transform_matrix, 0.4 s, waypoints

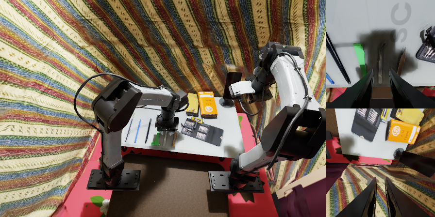R 260 -303 223, 20 -5 -98, 97 14 19, 21. L 218 35 27, -2 2 -100, -12 -99 -2, 35. Camera -229 43 746, 64 1 -77, 2 -100 0
right matrix: -0.126 0.972 0.200 0.260 0.989 0.138 -0.046 -0.303 -0.073 0.192 -0.979 0.223; gripper: 0.021
left matrix: 0.992 -0.122 -0.017 0.218 -0.122 -0.992 0.021 0.035 -0.019 -0.019 -1.000 0.027; gripper: 0.035

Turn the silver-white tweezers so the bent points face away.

right matrix: -0.124 0.972 0.201 0.260 0.990 0.136 -0.047 -0.303 -0.073 0.193 -0.978 0.223
left matrix: 0.992 -0.125 -0.003 0.219 -0.125 -0.992 0.005 0.034 -0.003 -0.005 -1.000 0.127; gripper: 0.045
